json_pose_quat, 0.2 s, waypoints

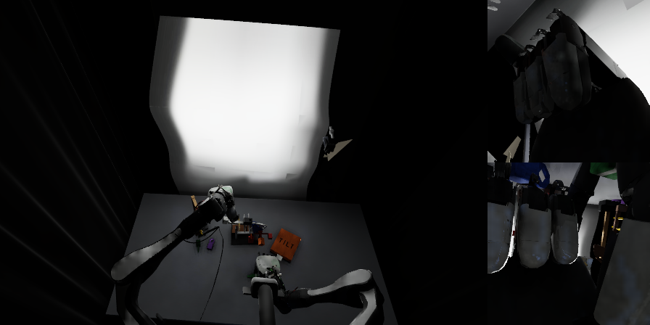R 355 -24 12, 3 64 -77, -100 8 3, 17, tips 32 96 73, 33 52 79, 25 75 10, 40 75 -2, 55 74 -17. L 501 84 274, -2 -78 -62, 95 18 -26, 38, tips 34 -106 71, 35 -42 73, 16 -73 11, 30 -72 -4, 44 -72 -18. Camera -44 45 1166, 68 1 -73, 5 -100 3
{"right": {"position": [0.355, -0.024, 0.012], "rotation": [0.240, -0.633, 0.696, 0.239], "gripper": 0.017, "thumb": [0.032, 0.096, 0.073], "index": [0.033, 0.052, 0.079], "middle": [0.025, 0.075, 0.010], "ring": [0.040, 0.075, -0.002], "little": [0.055, 0.074, -0.017]}, "left": {"position": [0.501, 0.084, 0.274], "rotation": [0.246, 0.530, 0.729, -0.357], "gripper": 0.038, "thumb": [0.034, -0.106, 0.071], "index": [0.035, -0.042, 0.073], "middle": [0.016, -0.073, 0.011], "ring": [0.030, -0.072, -0.004], "little": [0.044, -0.072, -0.018]}}

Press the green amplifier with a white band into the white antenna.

{"right": {"position": [0.355, -0.024, 0.019], "rotation": [0.241, -0.634, 0.696, 0.238], "gripper": 0.008, "index": [0.033, 0.051, 0.079]}, "left": {"rotation": [0.246, 0.531, 0.729, -0.356], "gripper": 0.043, "thumb": [0.034, -0.105, 0.071]}}
